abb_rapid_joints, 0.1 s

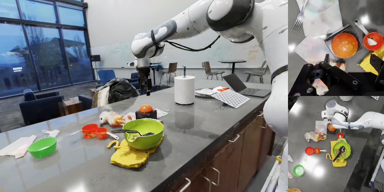R joints -30 33 29 -79 -16 109 -71, 702 -96 186, 1 -1 -100, -95 31 -1, 87. Camera 27 482 412, 74 -62 -26, -65 -75 -7
MoveAbsJ [-29.6,32.6,29.4,-79.4,-16.4,108.6,-71.5], vmax, fine, tool0;
g_MoveTo 87.5;

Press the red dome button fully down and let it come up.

MoveAbsJ [-29.6,32.6,29.8,-77.9,-15.6,106.3,-72.3], vmax, fine, tool0;
g_MoveTo 88.3;
